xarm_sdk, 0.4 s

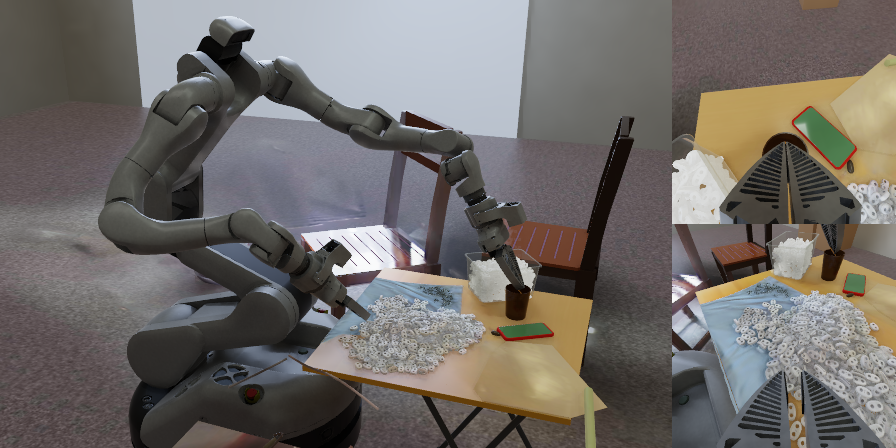R 406 -146 66, 41 58 -71, 82 -58 0, 20. L 749 97 92, 51 -8 -86, -16 -99 0, 0. Base. Camera 882 -1600 854, -33 88 -34, 94 35 0
right.set_servo_cartesian([406.2, -146.1, 66.2, 179.8, -45.2, 54.8])
right.set_gripper_position(139)
left.set_servo_cartesian([749.0, 97.2, 92.4, -179.7, -31.0, -9.3])
left.set_gripper_position(0)
base.move(0.0, 0.0, 0.0)

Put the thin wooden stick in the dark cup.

right.set_servo_cartesian([406.4, -146.1, 66.1, 179.8, -45.2, 54.8])
right.set_gripper_position(144)
left.set_servo_cartesian([748.6, 97.3, 77.6, -179.7, -31.0, -9.3])
base.move(-0.1, 0.1, 0.0)
